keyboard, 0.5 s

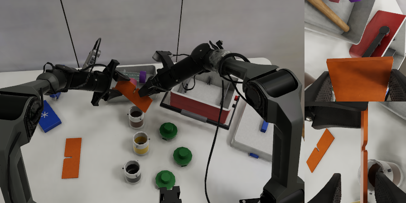R -22 763 592, -76 65 -4, 50 62 60, 30. L -100 784 634, 69 62 38, 47 -78 42, 52. Camera 919, 0 81 59, 100 0 0

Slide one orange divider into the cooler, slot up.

R> a7 f6 s1 x1 L> x40
